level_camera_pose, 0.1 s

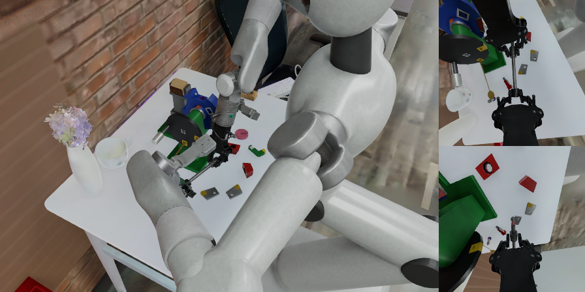R -18 865 744, -20 96 -21, 73 0 -69, 23. L -102 867 652, 17 84 51, 70 26 -66, 22. Camera 983, 0 73 68, 100 0 0
R496716436480596479573500431023 L474717413517584551570526434022

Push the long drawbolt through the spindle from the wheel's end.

R496716436480596479573501431032 L475717413517584551570526434000
